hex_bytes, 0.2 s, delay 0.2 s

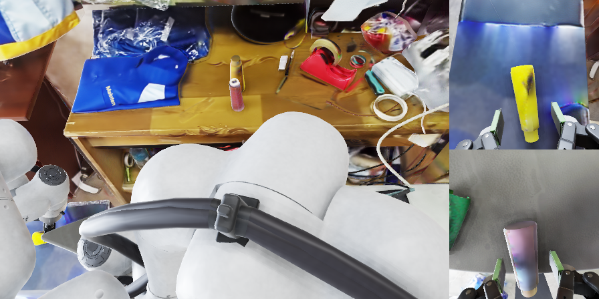R -256 915 245, 3 98 19, 100 -1 -10, 66. L -674 1102 410, -45 89 -10, -21 1 98, 70. Camera 845, -6 84 53, 100 8 0

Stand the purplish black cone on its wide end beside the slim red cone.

7E280E8318008008003FB800800800800800800323
